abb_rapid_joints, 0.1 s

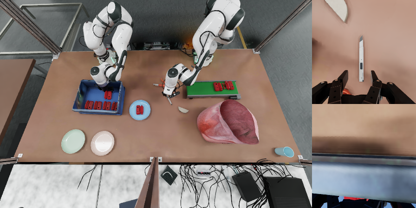R joints -73 -60 105 -154 82 127 143, 349 -473 18, -3 -9 -100, 1 100 -9, 70. L joints -34 24 -10 -120 6 143 -73, 418 127 75, 0 0 -100, 42 -91 0, 54. Camera 869 24 1056, -34 -1 -94, 0 100 -2
T_ROB_R: MoveAbsJ [-73.0,-60.1,104.7,-153.5,82.2,126.9,142.6], vmax, fine, tool0;
T_ROB_R: g_MoveTo 70.2;
T_ROB_L: MoveAbsJ [-34.2,23.6,-10.2,-120.0,6.2,142.8,-73.0], vmax, fine, tool0;
T_ROB_L: g_MoveTo 54.1;

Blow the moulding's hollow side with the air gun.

T_ROB_R: g_MoveTo 80.7;
T_ROB_L: g_MoveTo 54.2;
